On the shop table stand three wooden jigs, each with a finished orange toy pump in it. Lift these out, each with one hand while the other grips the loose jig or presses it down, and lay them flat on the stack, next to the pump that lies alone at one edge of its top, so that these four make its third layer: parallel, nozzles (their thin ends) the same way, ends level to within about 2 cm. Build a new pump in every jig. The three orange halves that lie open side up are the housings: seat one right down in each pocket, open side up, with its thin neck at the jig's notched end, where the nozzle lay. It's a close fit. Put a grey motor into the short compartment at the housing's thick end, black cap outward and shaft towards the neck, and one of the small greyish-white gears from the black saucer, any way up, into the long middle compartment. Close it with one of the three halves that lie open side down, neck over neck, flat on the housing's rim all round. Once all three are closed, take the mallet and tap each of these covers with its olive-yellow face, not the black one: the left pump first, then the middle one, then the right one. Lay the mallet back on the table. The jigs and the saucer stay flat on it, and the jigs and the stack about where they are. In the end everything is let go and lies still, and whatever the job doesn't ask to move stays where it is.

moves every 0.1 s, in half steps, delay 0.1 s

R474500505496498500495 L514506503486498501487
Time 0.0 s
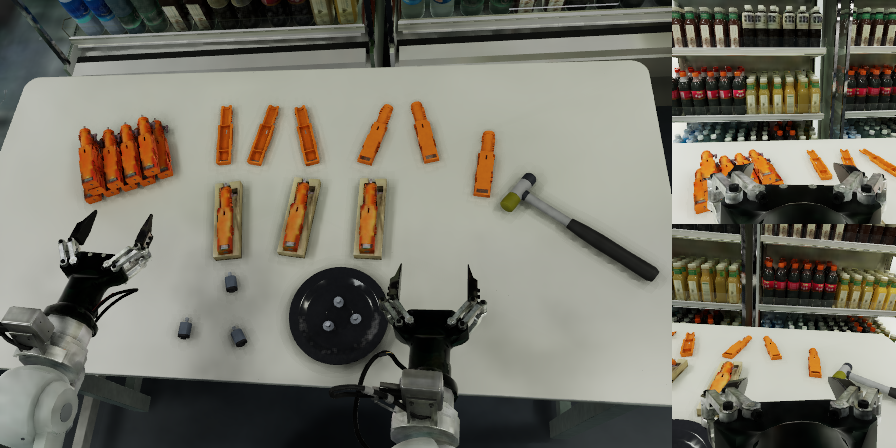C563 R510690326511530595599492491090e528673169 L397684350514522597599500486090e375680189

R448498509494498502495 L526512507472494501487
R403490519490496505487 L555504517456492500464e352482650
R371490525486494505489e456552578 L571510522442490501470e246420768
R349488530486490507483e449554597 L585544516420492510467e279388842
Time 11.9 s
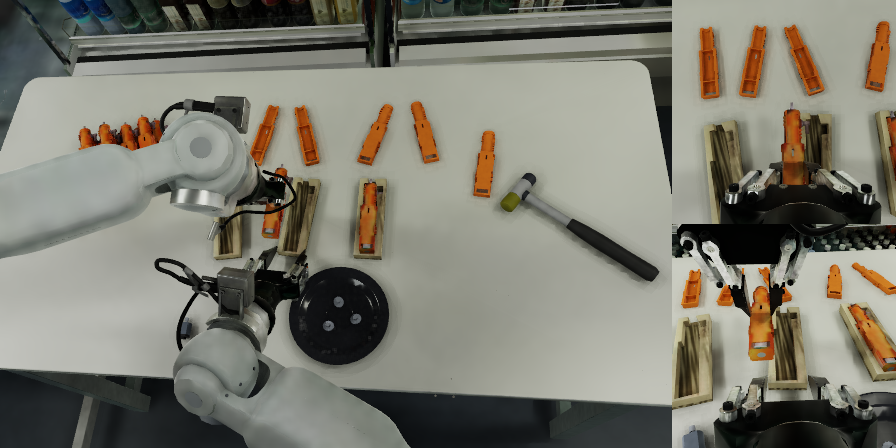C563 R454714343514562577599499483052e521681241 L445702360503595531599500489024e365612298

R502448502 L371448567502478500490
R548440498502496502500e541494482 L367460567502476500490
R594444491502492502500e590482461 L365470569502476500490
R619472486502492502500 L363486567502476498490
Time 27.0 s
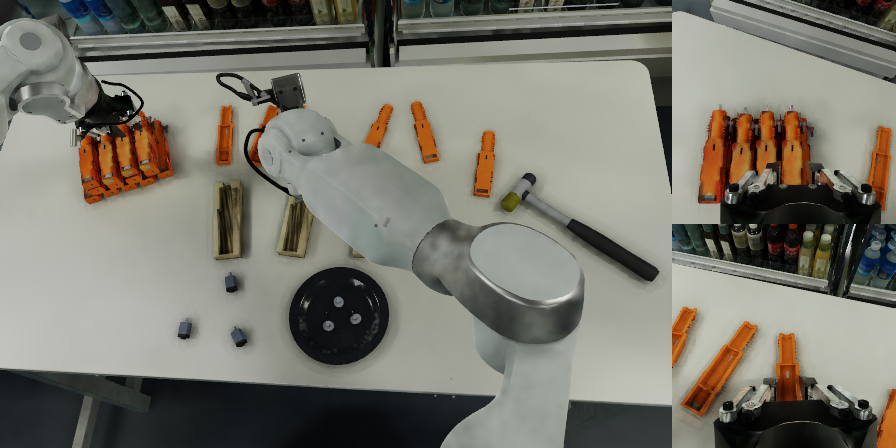C563 R459715400487578561598500521025e527633289 L387696393494594532596497528030e350607291

R500478498 L526498503504508500500
R502456494 L550498505508514500500
R524442459500506500490 L594500507516526501508
R542434428502514502490e585476472 L625502510522536503508
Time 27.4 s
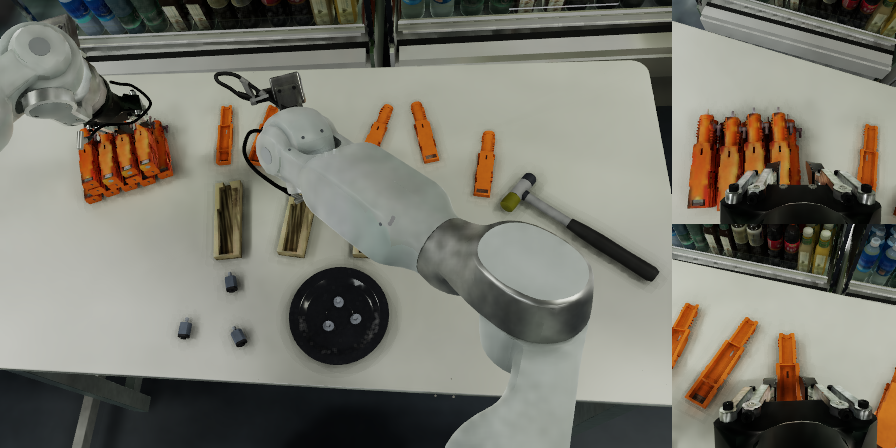C563 R461712397489580560598499520025e531632288 L393695394495592538598496521031e350608292

R547446399504516504490e594482457 L646522504522542501508
R544454388504514502490 L642536505522540501500
R546474381502514502490 L630556501520536503500
R548490381502516502490 L624566502520536503500
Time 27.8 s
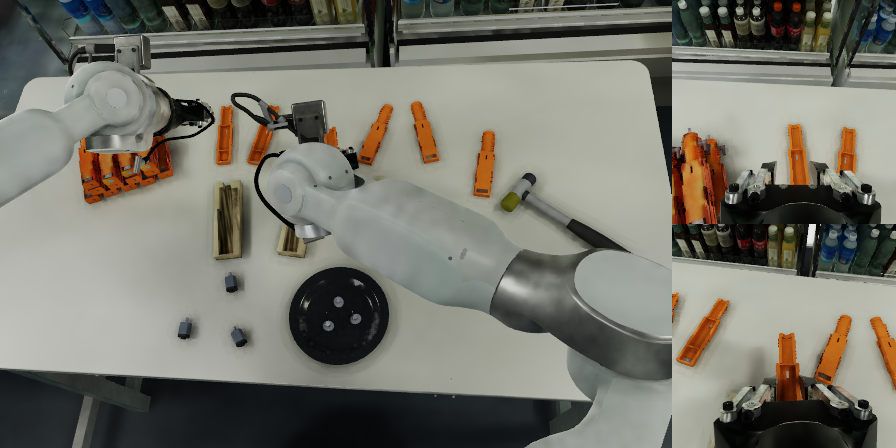C563 R473703377497579561600499507025e548629279 L421698398507584554600497493039e356611294

R548510385502516502490 L592558497514526503500
R544520390502514502490 L560544497508516502500
R534518416500510502490e537524448 L528520503506508500500
R523512441500508502490e526520461 L506508502
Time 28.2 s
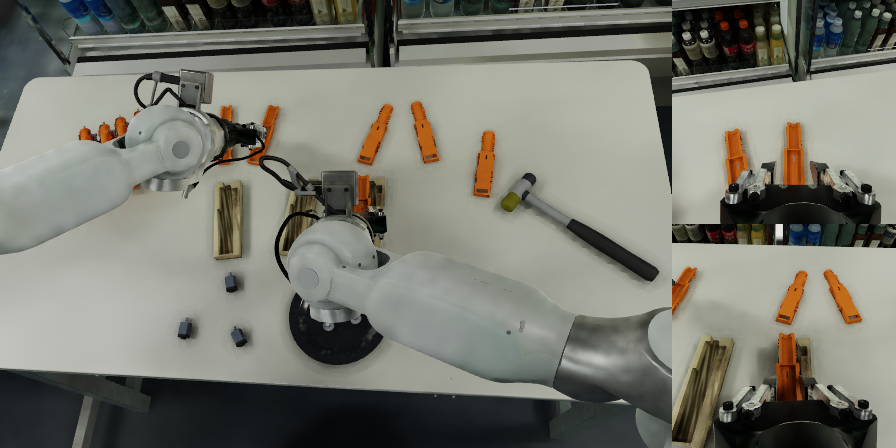C563 R485707354504579562600499495025e560632268 L438707398515578560597500476039e363616297

R511498477502506502490 L500504500e504490504
R502494496 Le504488504
R500490508
R500490508
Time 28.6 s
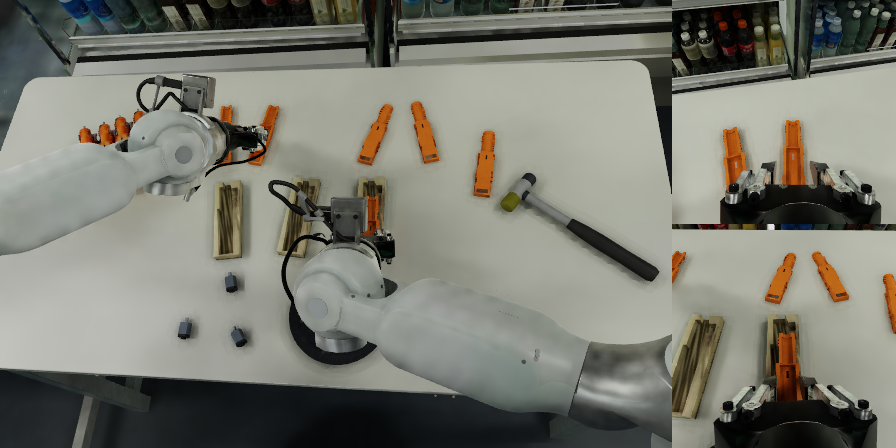C563 R487709348505579561600499492025e563634264 L438709398515578560597500475039e363616297

R500490508
R500492506
R500494504
R500496502
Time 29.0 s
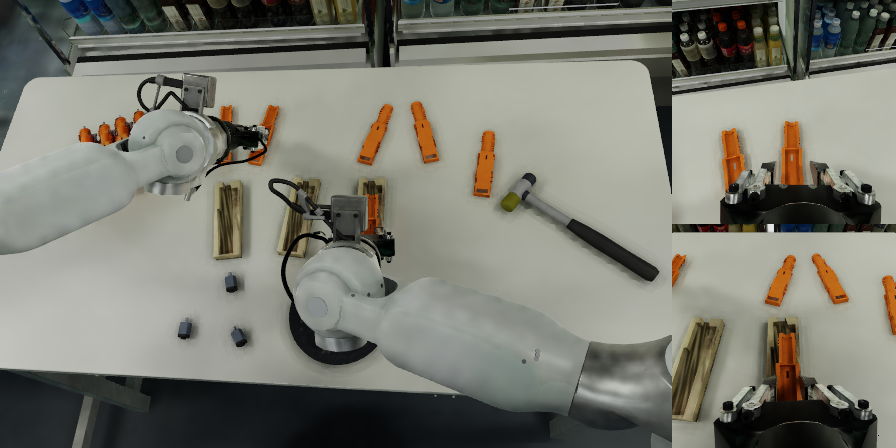C563 R487708348505579561600500492025e562634264 L439708398516578560597500475039e364616297

hold
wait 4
R497500520494498500490 L503516512
R492500538490498501490 L505532524
R494502546492498500490 L501540516
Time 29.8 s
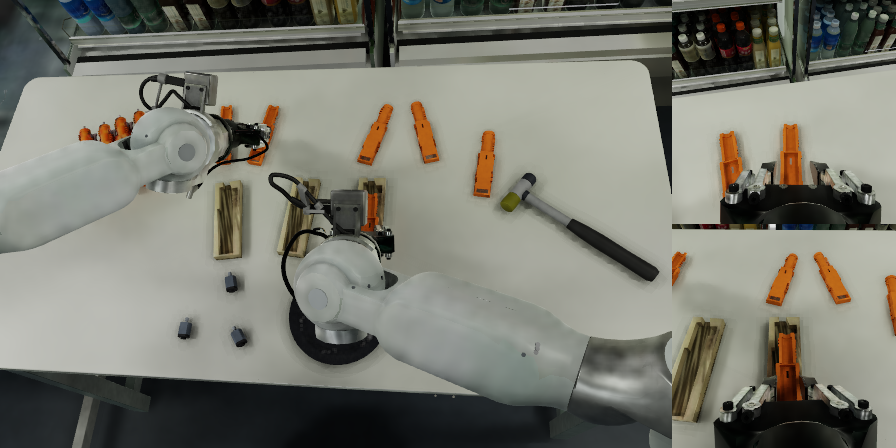C563 R486708350505580559600500493025e562634265 L440710400516578561597499475039e365616298

R494510534492498500490 L494540504
R499516516 L496524500
R498514508 L498512498
R498514500 L500504498498502502473
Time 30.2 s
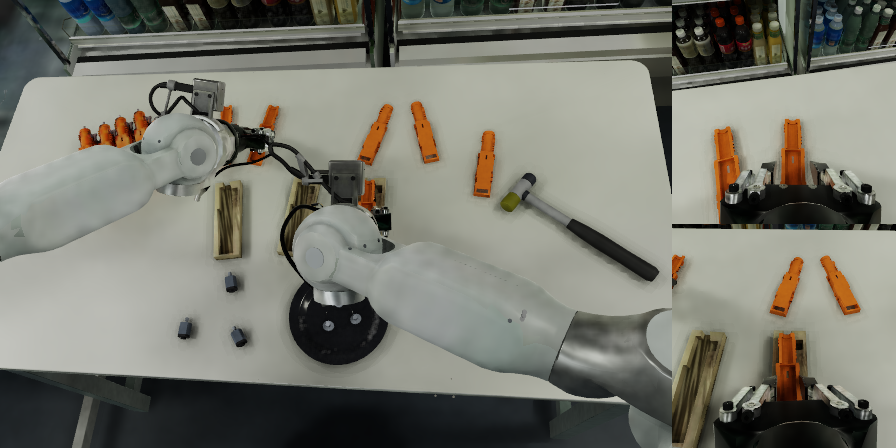C563 R485709356504583556600500494025e559633269 L439715401516578560597500475039e368619298

R498514496 L500502498498502500473
R498512500 L498500500500500500481
R498508504 L498500500500500500488
R498508502502500500490 L498502500500500500488
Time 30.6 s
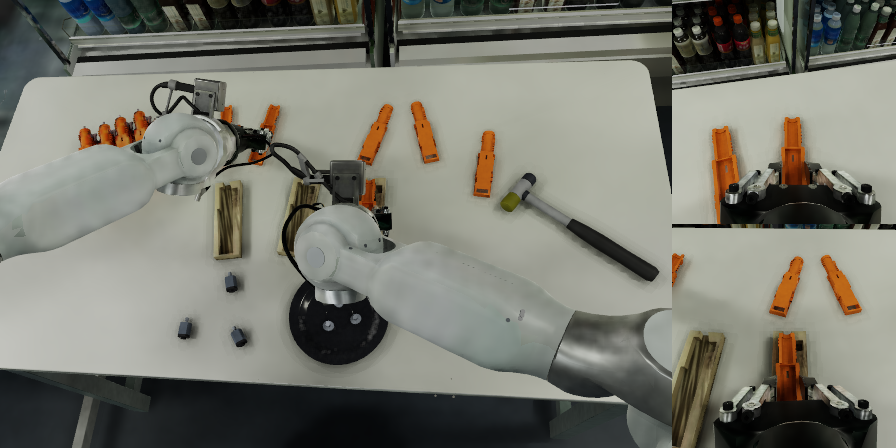C563 R486710357504583556600500493025e559634269 L440716401516578560597500474026e369619298

R496508500506498500490 L498500500500500500488e504490504
R496512494508498500490 Le504488504
R497514490506498500490
R499514490504500500490
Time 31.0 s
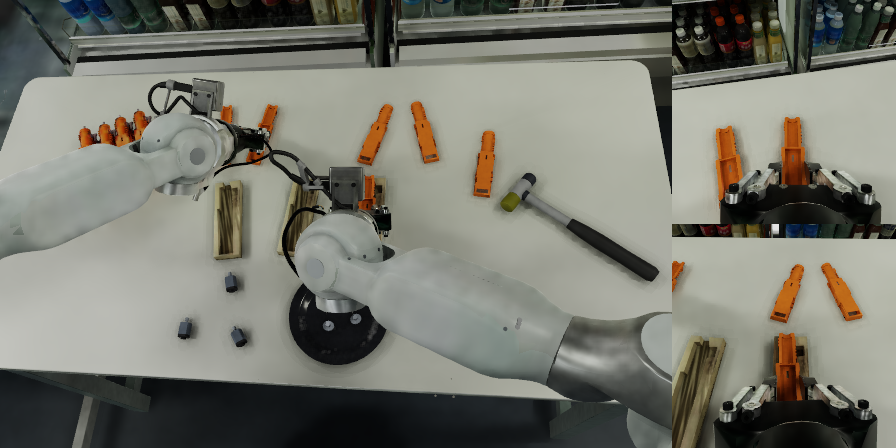C563 R485710358504579561600500494025e559634268 L439716401516578560597500475026e369618299

R500510494
R498508492
R498508494
R498508494500498500514
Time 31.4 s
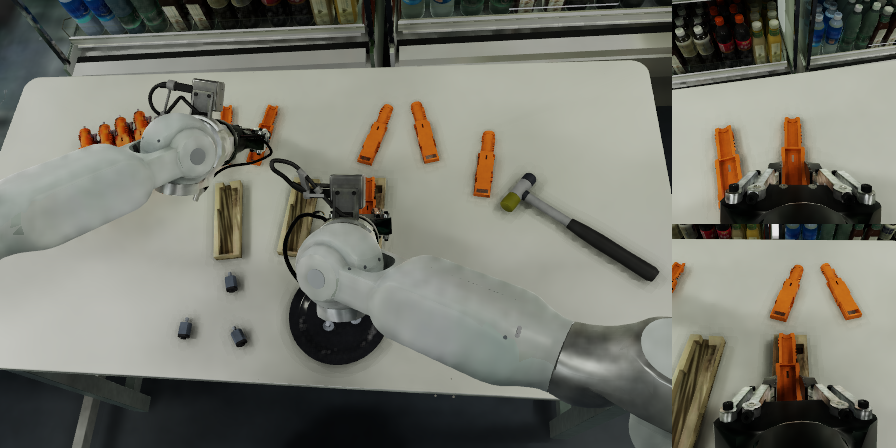C563 R485711358504578562600500494025e559635267 L439716401516578560597500475026e369618299

R500508494
R500506494498500500496
R500500500500500500492
R500500502500500500494
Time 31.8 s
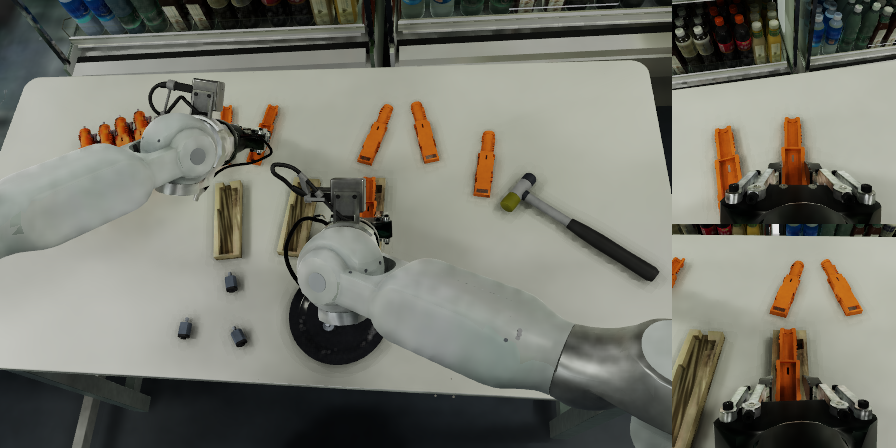C563 R486712357504578562600500494030e559635267 L439716401516578560597500475026e369618299

hold
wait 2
R497480480
R496460460
R493456444502498502508
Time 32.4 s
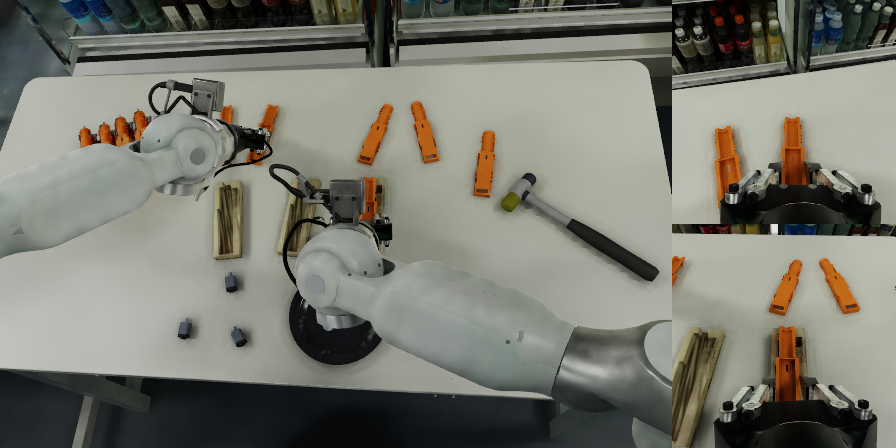C563 R486710354505579562600499494027e560635266 L439716401516578560597500475026e369618299

R493460438502498502508
R494480458500498500506
R493496482
hold
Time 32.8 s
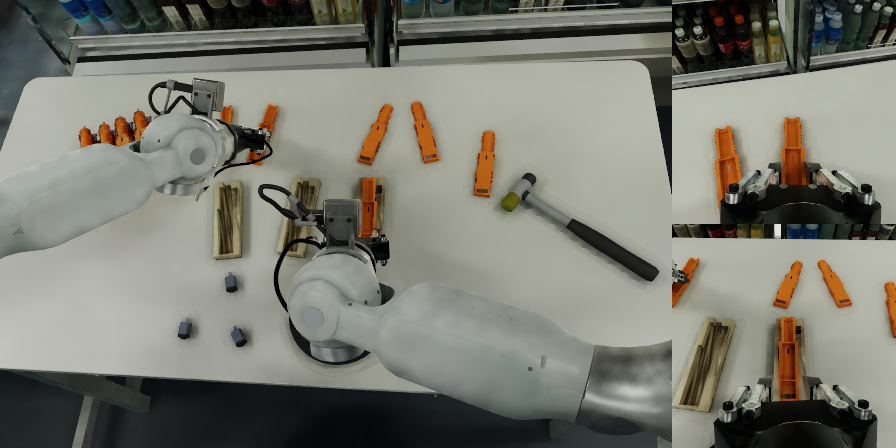C563 R484704346503578562600500495034e563633264 L439716401516578560597500475026e369618299

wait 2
R502508504488502501491
R503514512478502501491
R506512536468500502476
R508518542456500502480
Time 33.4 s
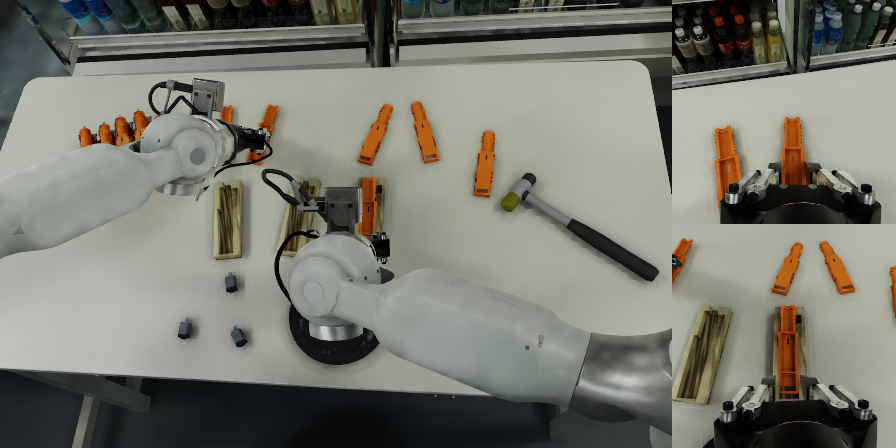C563 R484707345503586551600500495024e562632266 L439716401516578560597500475026e369618299

R510512544468504502479
R512510535482504501489e476464539
R507520514490502501500e489466525
R509520512
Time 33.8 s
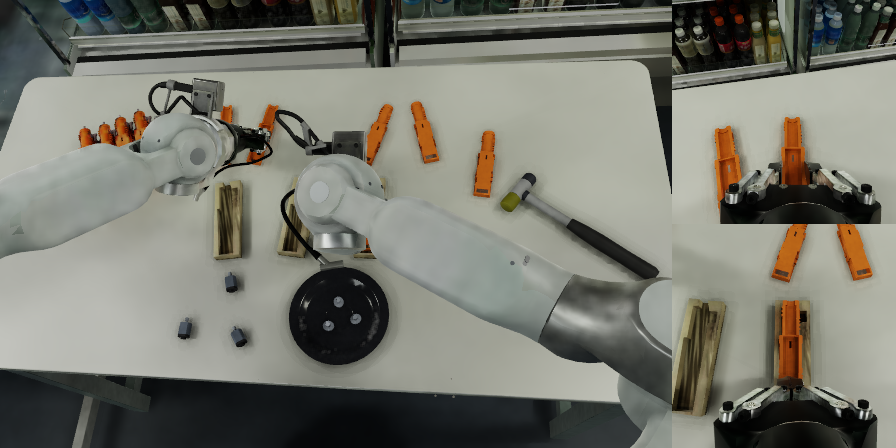C563 R485711350501595532600501494000e556628274 L439716401516578560597500475026e369618299

R502516500
R500510494
R500504492e502478506
R497502488e502472508
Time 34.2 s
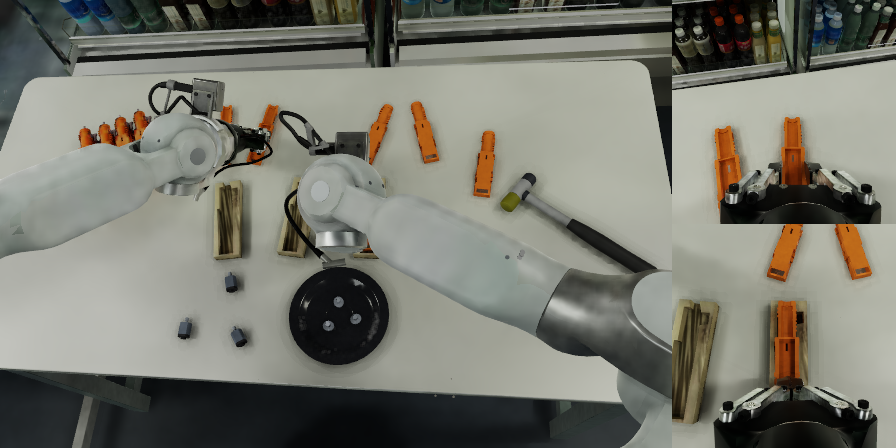C563 R485714350502595531600500494000e556626275 L439716401516578560597500475026e369618299

R502496492
R499498490
R500488494
R502480500
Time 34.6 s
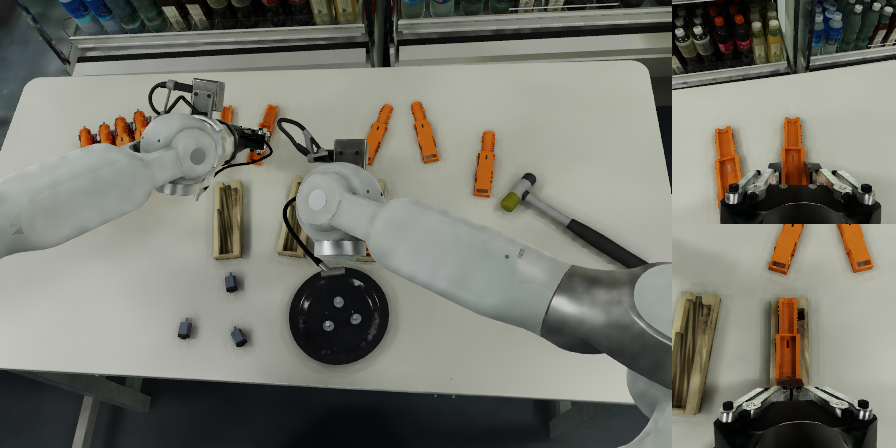C563 R485714348502595531600500494000e557623275 L439716401516578560597500475026e369618299

R500466494512500499515e516472493
R499456482524500499515e529474480
R494464470524496497523
R492476470520496499515
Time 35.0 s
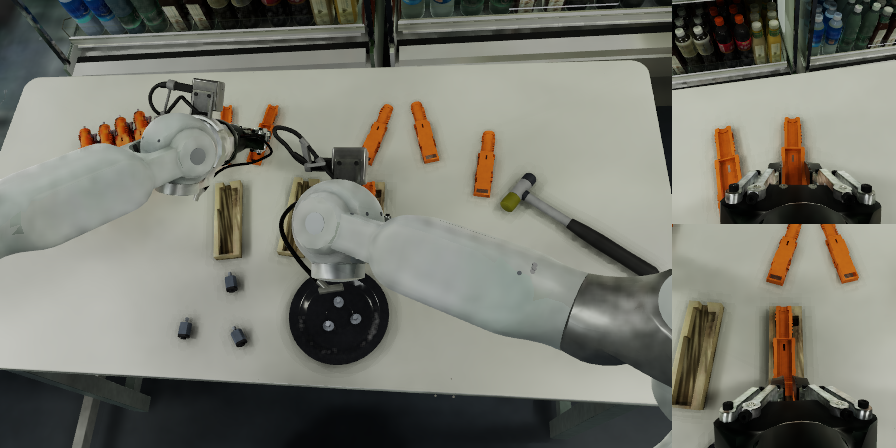C563 R486707346503591541600500493014e560620273 L439716401516578560597500475026e369618299

R495488482510498499508
R499500488
hold
hold
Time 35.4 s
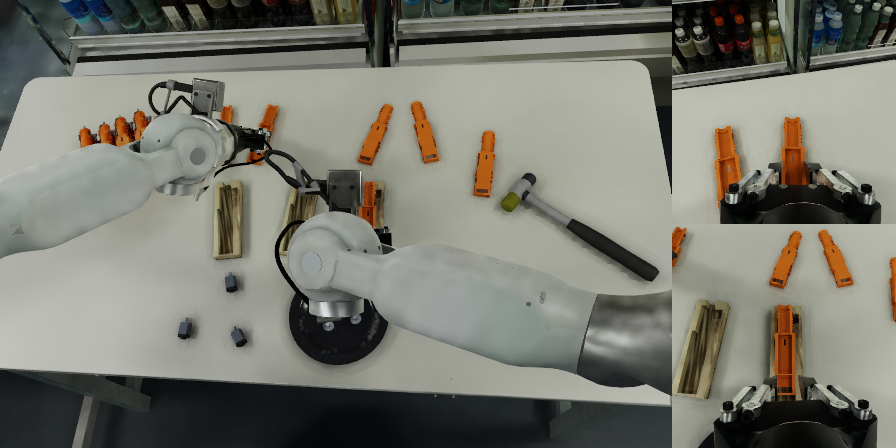C563 R485705344503588547600500494024e562620271 L439716401516578560597500475026e369618299

hold
R499508524510500499506
R500514548522502499506
R503526550524502499509
R504530548524502499506
R503532528512502497500
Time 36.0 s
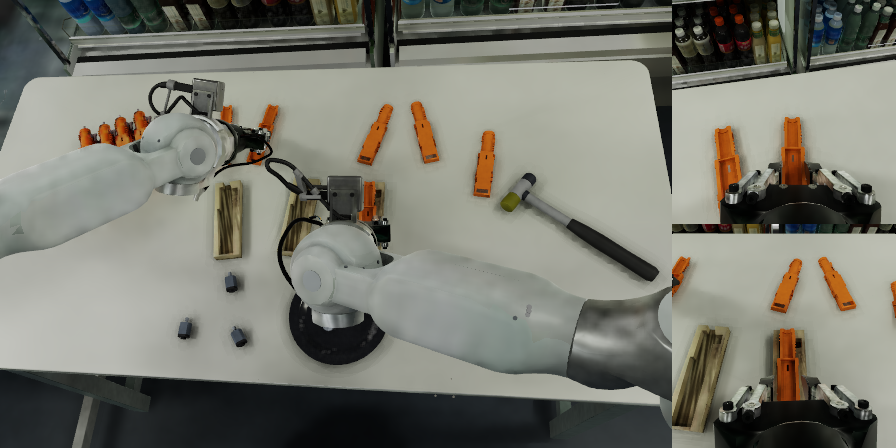C563 R485707353504579561600500493032e561623271 L439716401516578560597500475026e369618299

R502534506
R500518502
R502508502
R500502502500498500477
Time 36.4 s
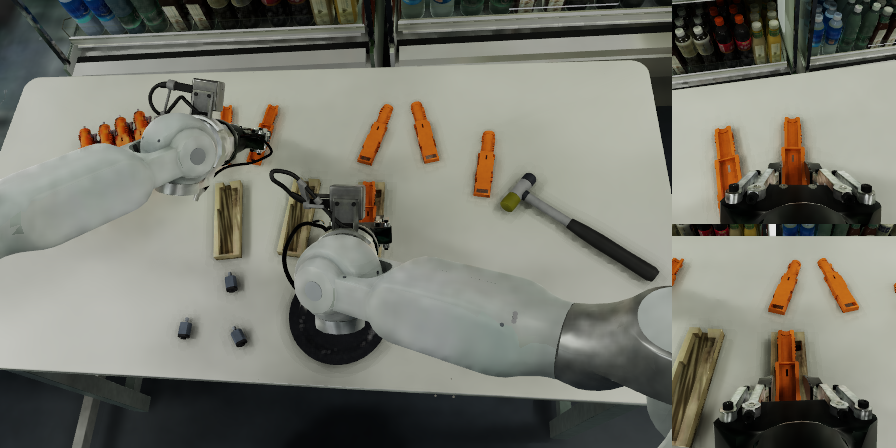C563 R486712355505578563600500492034e559625272 L439716401516578560597500475026e369618299

R500500502500498500477
R502500500500500500484
R502500500500500500487
R502500502500500500487
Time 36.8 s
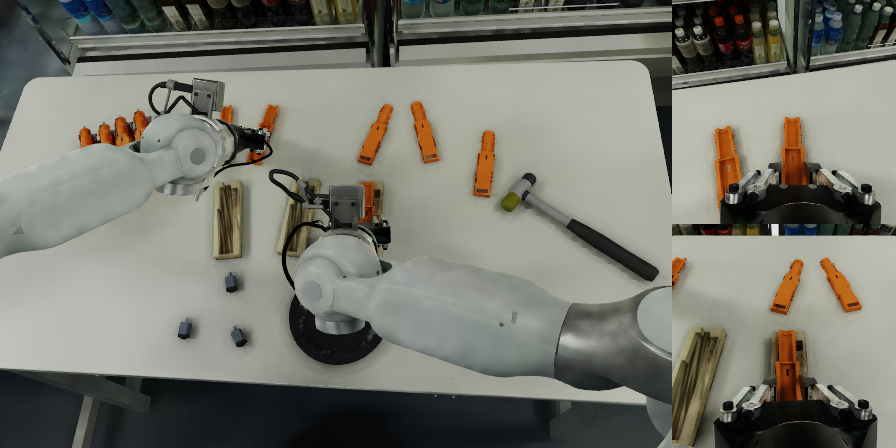C563 R485712355504578563600500493025e559625272 L439716401516578560597500475026e369618299

R502500502500500500487
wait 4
R500498500
R500494500496500500490
R500494496494500502490
R498496496
R496496494496500502490
R494496492
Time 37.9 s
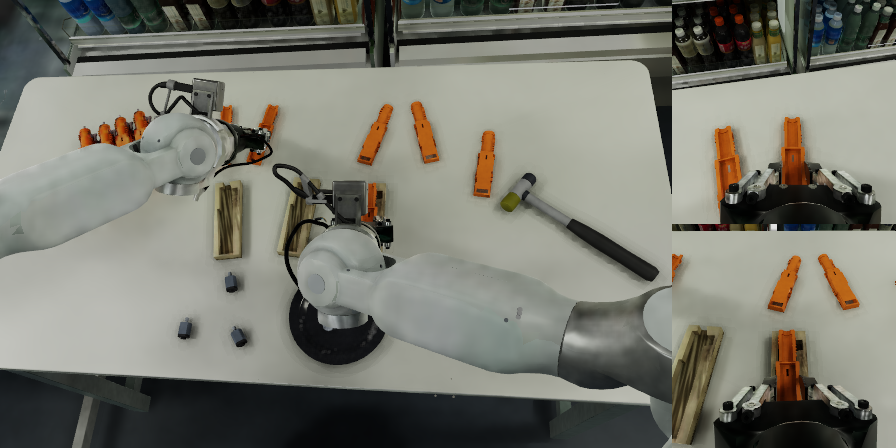C563 R486712355504580560600501493025e560625272 L439716401516578560597500475026e369618299

R496498496494498500490
R496500498492498500490
R496500502492500502490
R494500502492500502490
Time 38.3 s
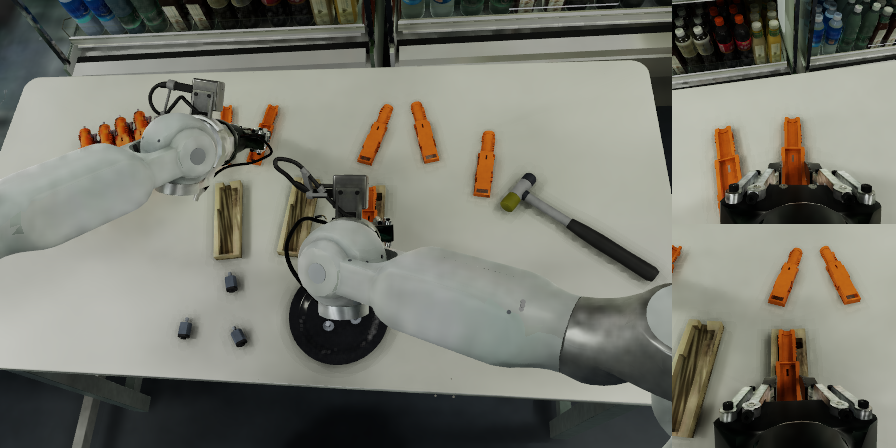C563 R486712354503583556600501493025e560624272 L439716401516578560597500475026e369618299

R494500502
R494500500
R494500498
R494500498
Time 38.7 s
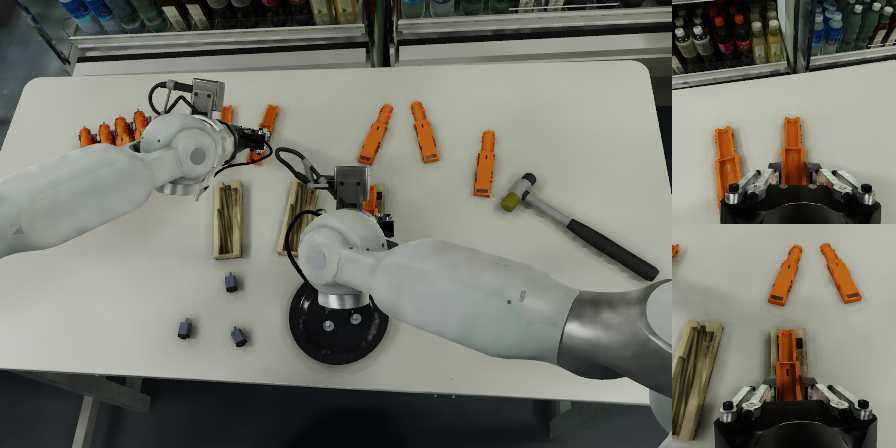C563 R486712354503584554600501493025e559623272 L439716401516578560597500475026e369618299

R494500498
R496500498
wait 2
R498492498
R498482500
R500484502
R500490504
R504496502
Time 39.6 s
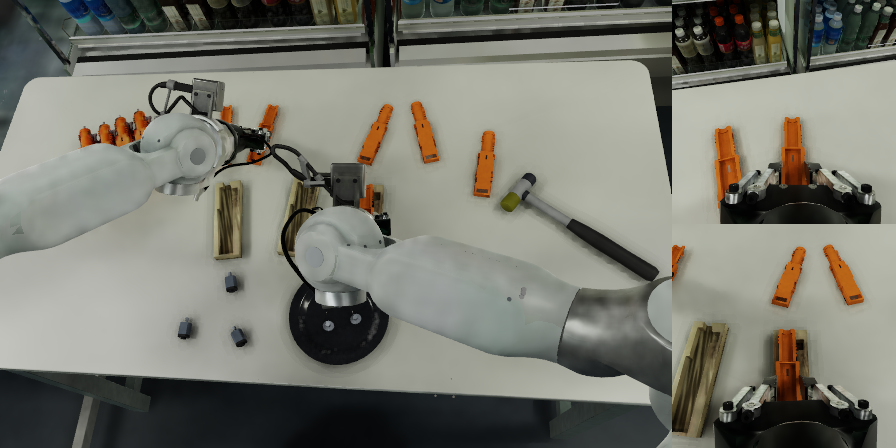C563 R485710354502584554600501494025e559623273 L439716401516578560597500475026e369618299

R504498502
R504498502
R504498502
R504498502
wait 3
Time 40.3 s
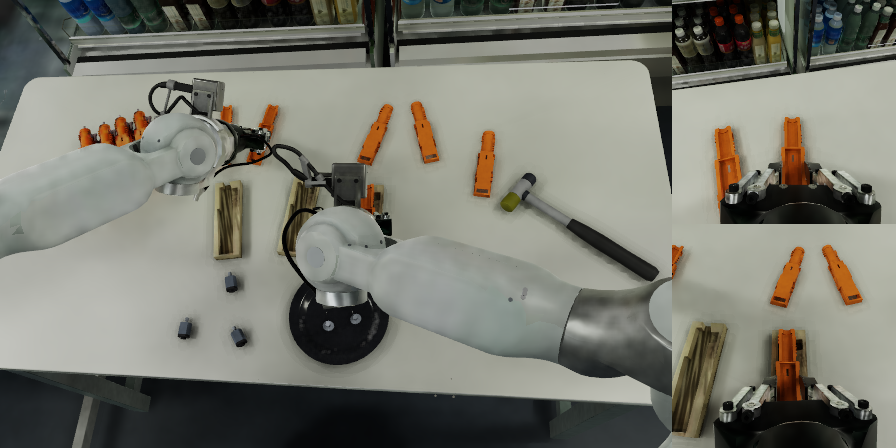C563 R485710354502584554600501494025e559622273 L439716401516578560597500475026e369618299

hold
R498496496494500498490
R497496490486500497490
R494494494486498501490
R494496496486500501490
R498502498490500501490
